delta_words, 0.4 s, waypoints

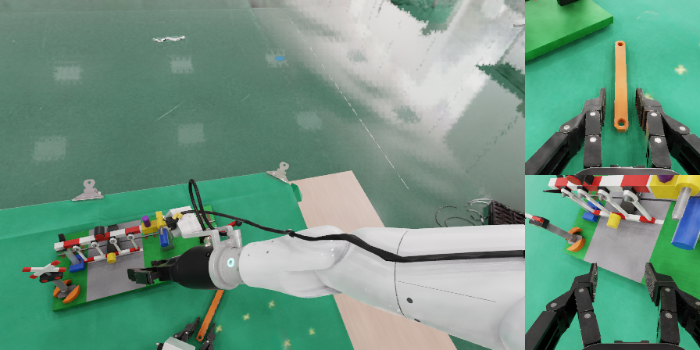R -185 646 256, -73 65 21, 63 54 56, 50. L -56 728 169, 29 50 82, 94 0 -33, 32. Camera 742, 7 77 63, 100 -9 0

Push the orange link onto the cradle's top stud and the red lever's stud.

R right 0 tipaway 0 open 1 L right 1 tipaway 0 close 32
